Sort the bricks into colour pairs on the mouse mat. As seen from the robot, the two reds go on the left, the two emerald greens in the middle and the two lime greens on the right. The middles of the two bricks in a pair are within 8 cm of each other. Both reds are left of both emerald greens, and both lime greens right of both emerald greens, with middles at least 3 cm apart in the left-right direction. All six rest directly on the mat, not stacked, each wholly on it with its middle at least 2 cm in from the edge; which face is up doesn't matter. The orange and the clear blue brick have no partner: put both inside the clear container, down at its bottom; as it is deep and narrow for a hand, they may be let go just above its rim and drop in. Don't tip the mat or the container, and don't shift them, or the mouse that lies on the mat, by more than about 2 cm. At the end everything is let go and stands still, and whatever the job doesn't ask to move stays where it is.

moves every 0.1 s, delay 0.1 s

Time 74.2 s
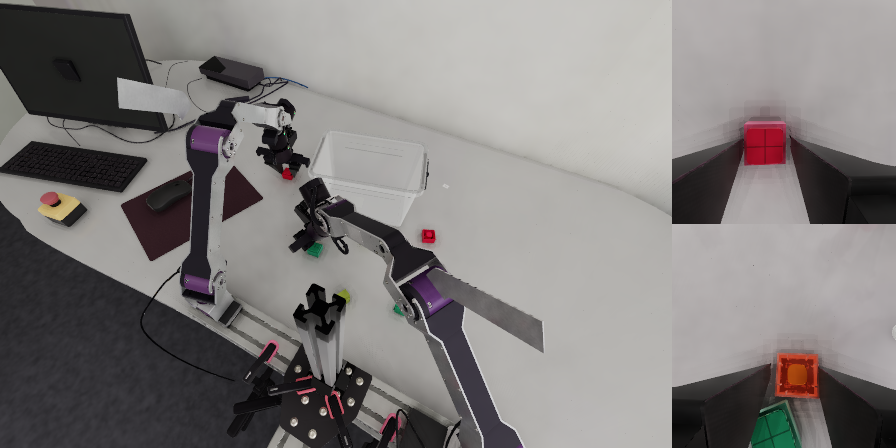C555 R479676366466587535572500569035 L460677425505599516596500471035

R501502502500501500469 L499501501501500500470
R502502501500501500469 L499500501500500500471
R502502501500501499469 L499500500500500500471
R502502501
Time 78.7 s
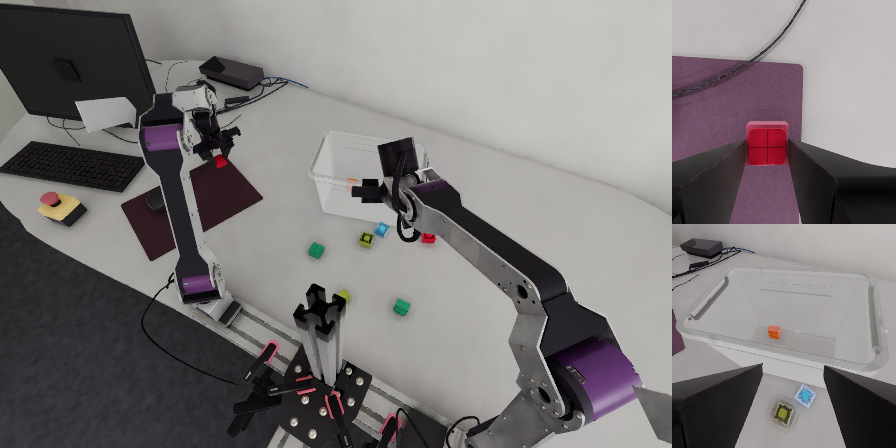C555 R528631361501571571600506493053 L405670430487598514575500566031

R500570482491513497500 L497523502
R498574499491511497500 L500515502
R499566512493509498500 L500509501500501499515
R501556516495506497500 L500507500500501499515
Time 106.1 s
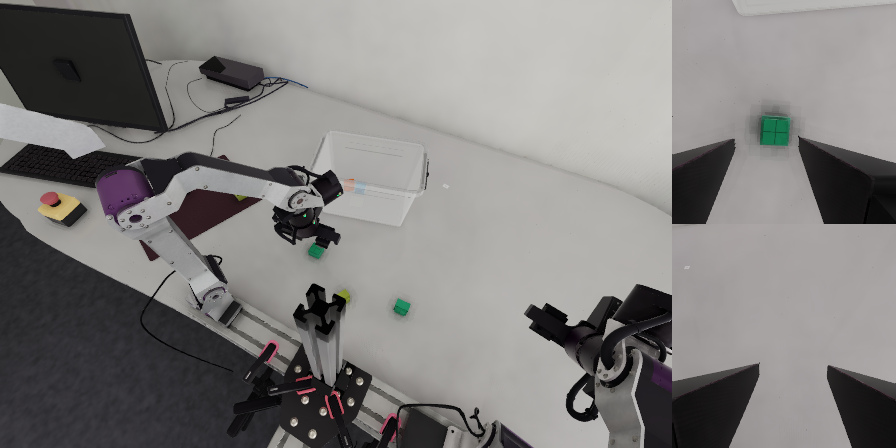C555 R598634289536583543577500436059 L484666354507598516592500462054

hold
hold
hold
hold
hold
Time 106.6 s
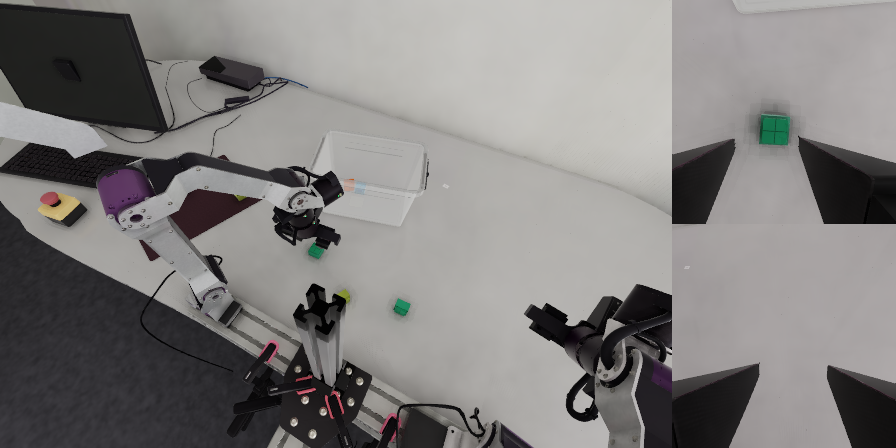C555 R598634289536583543577500436059 L484667354507598516593500462054

hold
L503508500500502500500
L506516500500504500500
L504522499499505501500
L502525500499505501500
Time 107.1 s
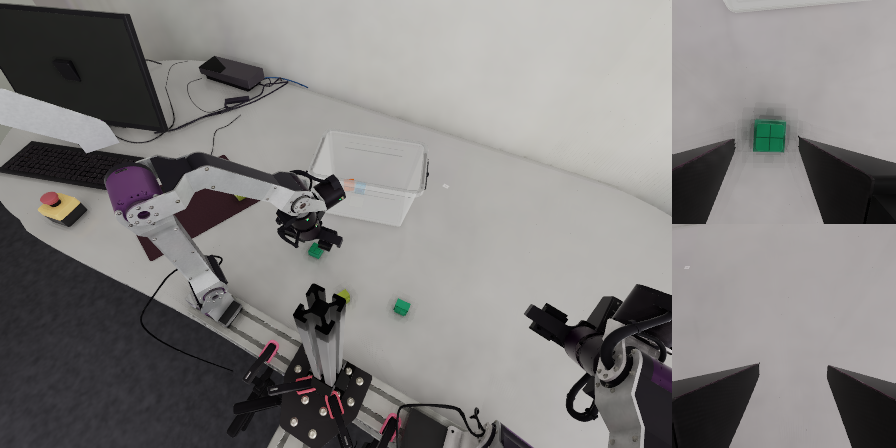C555 R598634289536583543577500436059 L486671354508598517591500459054

L500520500499503501500
L499514499
L500508500499500500460
L500505500499500500460
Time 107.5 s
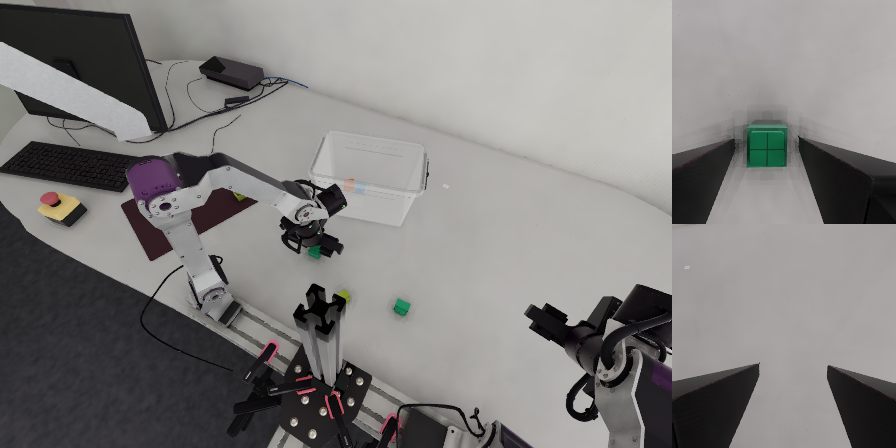C555 R598634289536583543577500436059 L486677355508598516590500457047

L499503500499500500461
L499502500499500500470
L499502499499501500471
L499502499499501500471
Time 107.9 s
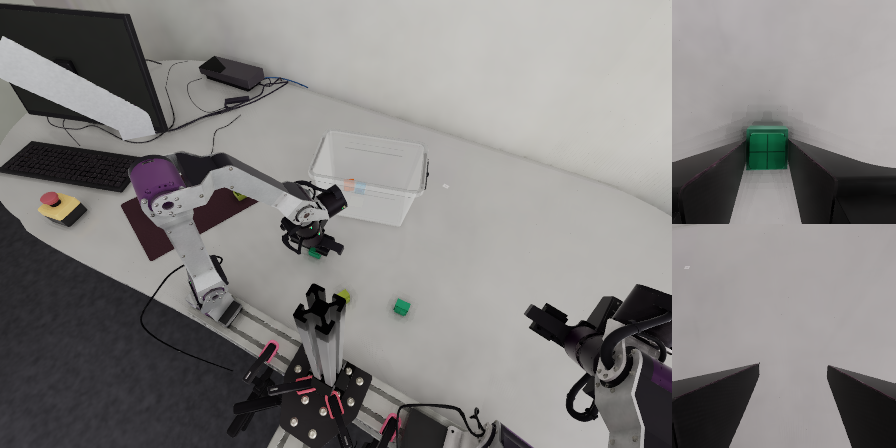C555 R598634289536583543577500436059 L486677355508598516590500457031

L500502499
L499502499
L499502499
hold
L499491499
L499479499499499500490
L486469507500495499490
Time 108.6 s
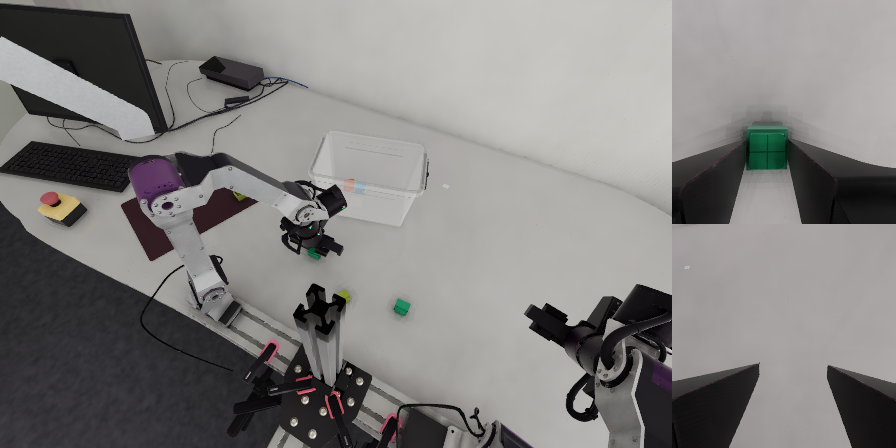C555 R598634289536583543577500436059 L485676353506599514590501456031

L476464516502492497490
L455470526502484498490
L443476533502479498490
L436483540502474499490
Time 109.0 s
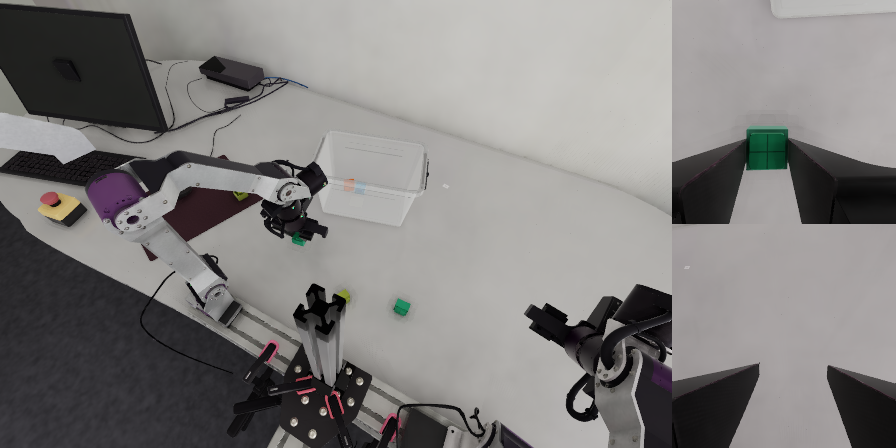C555 R598634289536583543577500436059 L473666360505599516595500469031

L436488542501470499490
L438493546501468499490
L440495550501467499490
L443500552500468500490
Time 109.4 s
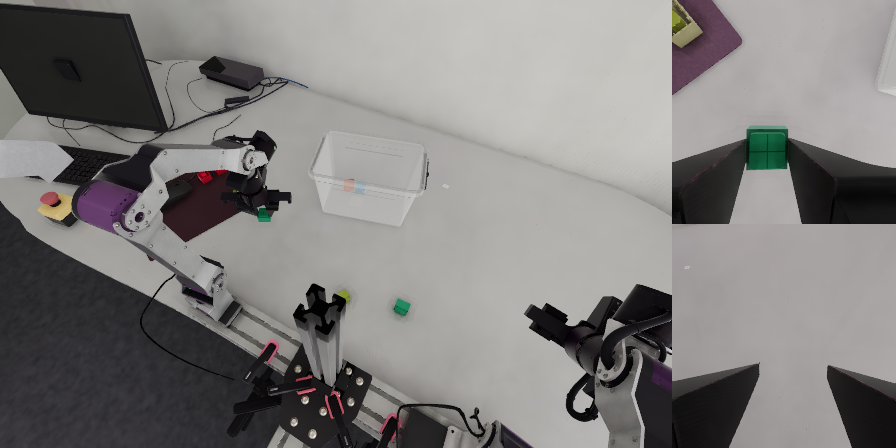C555 R598634289536583543577500436059 L446662378498598517599500512031

L445502555500468500490
L448507558499471500490
L450510561499473500490
L456517560499478501490
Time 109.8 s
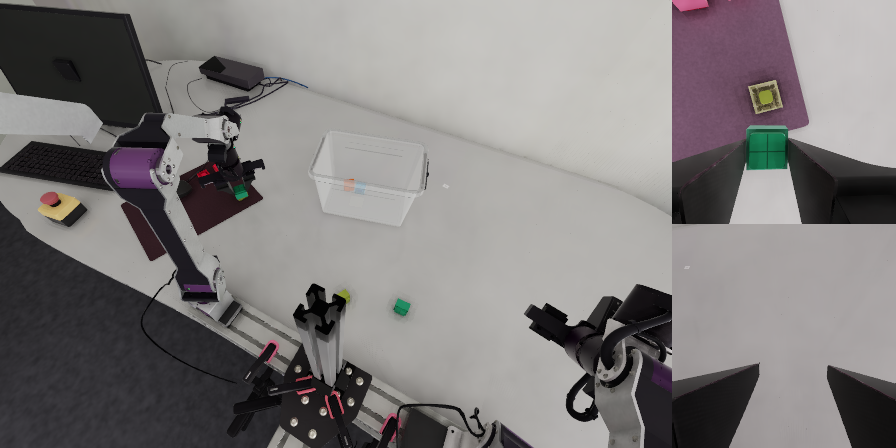C555 R598634289536583543577500436059 L427664400492598516586499551031

L461523558499482501490
L475527539499489500490
L485529521499495500490
L493522507
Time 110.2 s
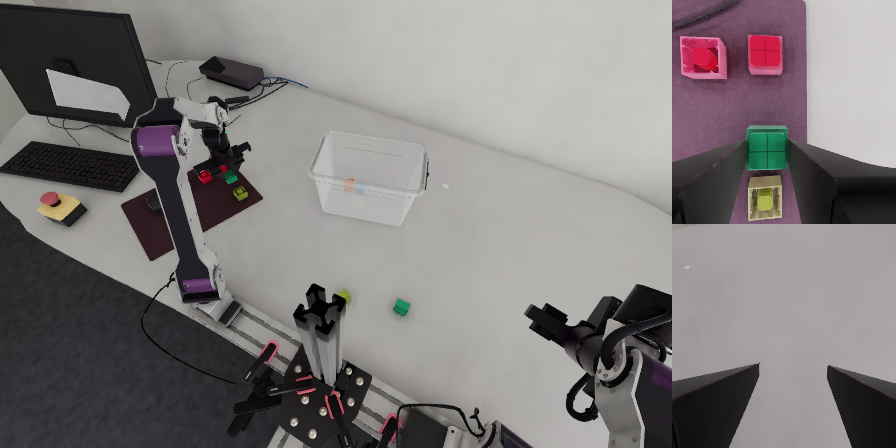C555 R598634289536583543577500436059 L417671416489598514577499563031

L496514503
L497506502500499500515
L496502502501499500515
L497501501501499500513
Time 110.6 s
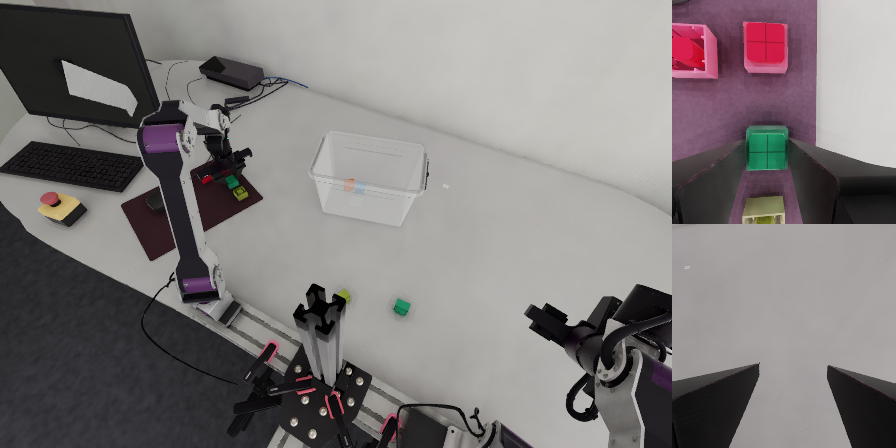C555 R598634289536583543577500436059 L416677417489599513577500564043

L497500501
L498499500
L497499500
L497498500
L498498500
L498498500
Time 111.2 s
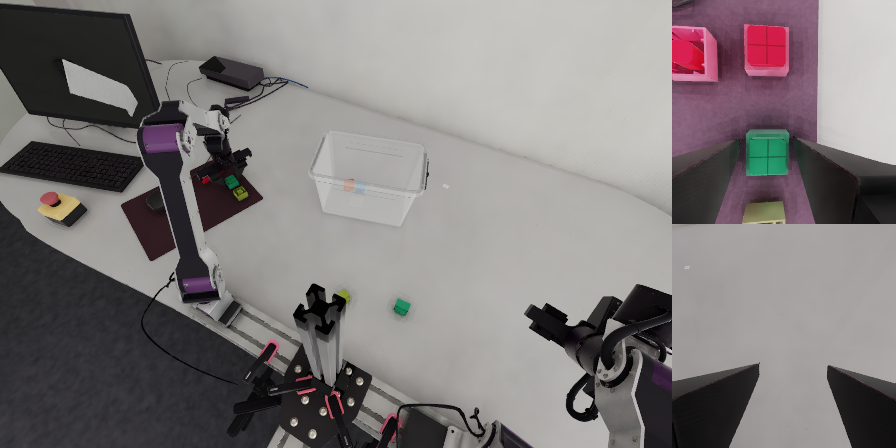C555 R598634289536583543577500436059 L415677417489598514577500564045

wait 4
L501489499
L503478498500501500500
L514472484500506500500
L524471472500512500500
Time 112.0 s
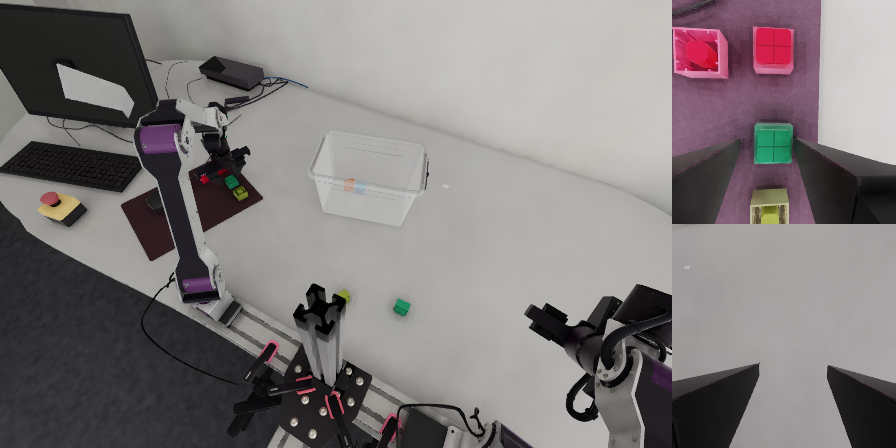C555 R598634289536583543577500436059 L416673415489599513577500564045

L538476456499520500509
L546481449499524500509
L550485446498529501505
L551487446498533501500
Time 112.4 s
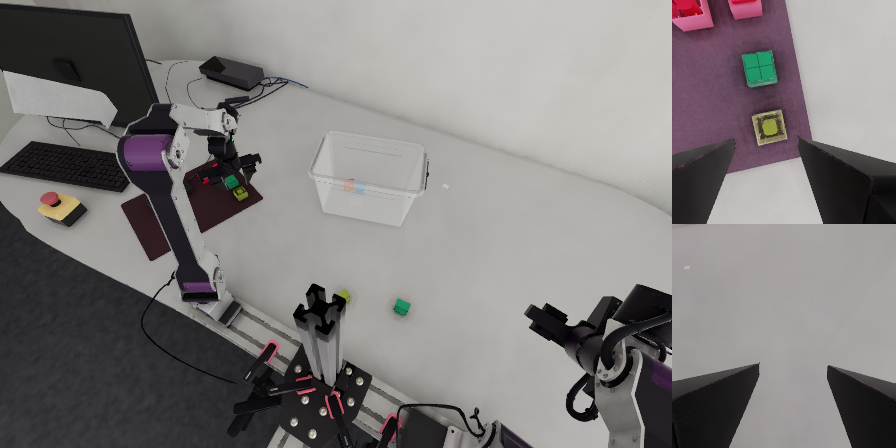C555 R598634289536583543577500436059 L429665399492599513591502542054

L552489447498536500500
L553491447498538500500
L554492448498540501500
L554493448497543501500
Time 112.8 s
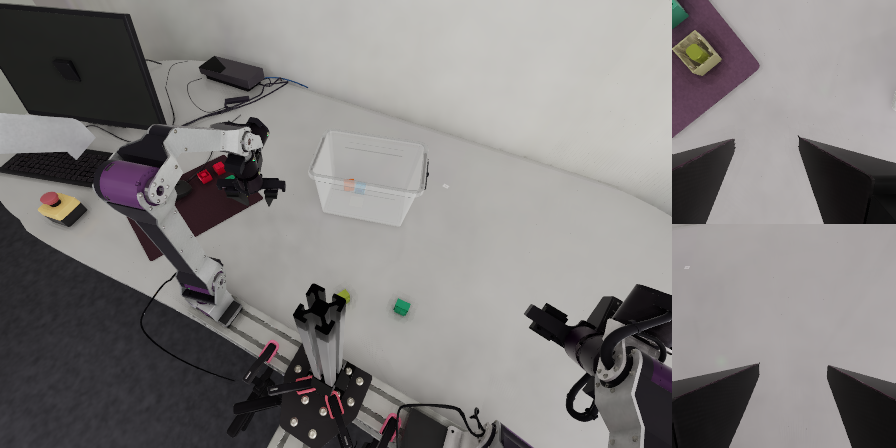C555 R598634289536583543577500436059 L451661377497599512599504487054

L555494450497544501500
L555496451498545501500
L557497451498546501500
L557498451497546502500
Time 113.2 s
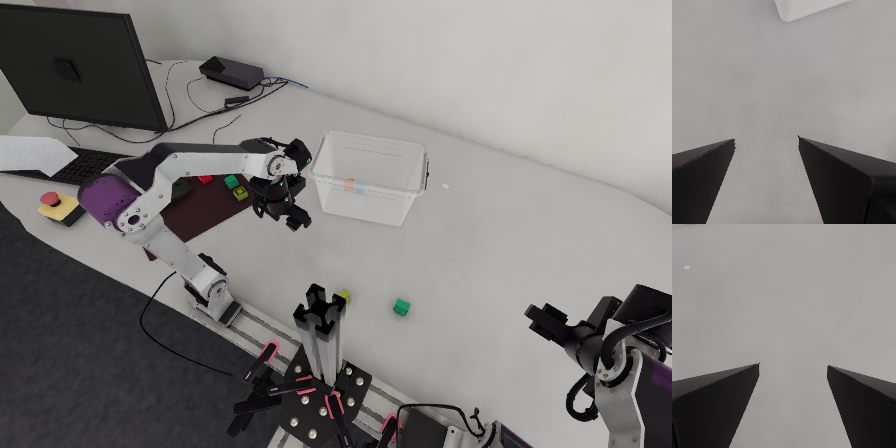C555 R598634289536583543577500436059 L470660361501600509579505439054

L558499453497545502500
L559500454498544502500
L559502454498542503500
L560503455498540503500
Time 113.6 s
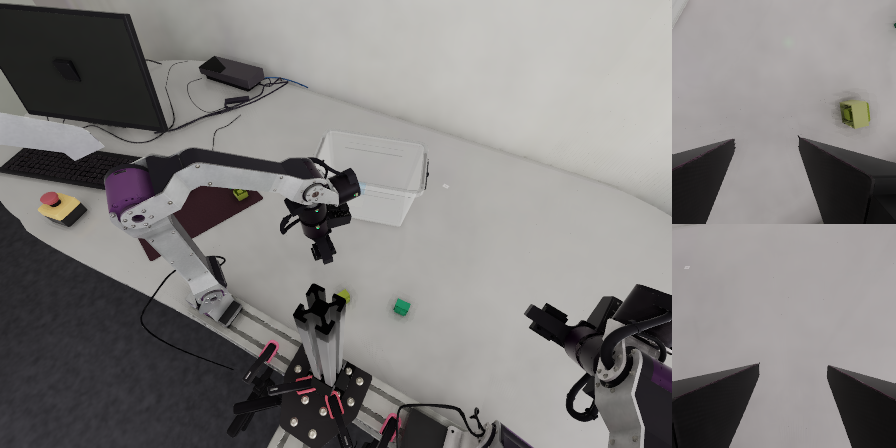C555 R598634289536583543577500436059 L492659343503600506530504405054

L561505457498537503500
L562507457498535503500
L562510459498531503500
L562512461498527502500
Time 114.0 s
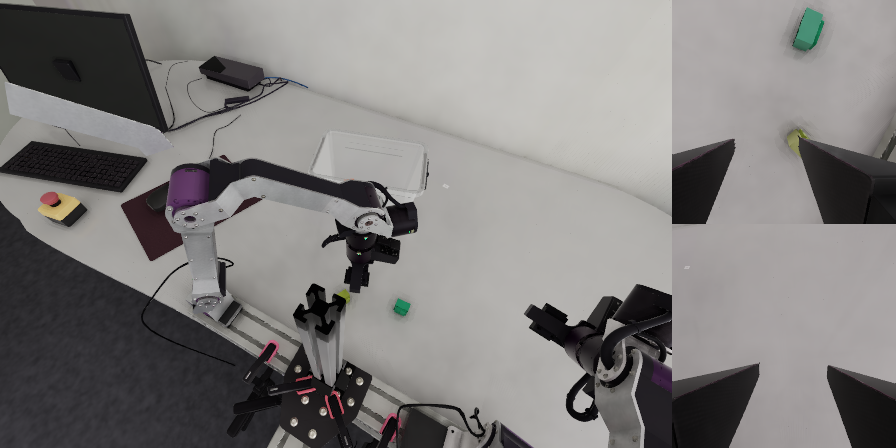C555 R598634289536583543577500436059 L518659326502600502476502403054

L554515467499520502500
L546518472500515502500
L530519482500510502500
L517518489499507501500
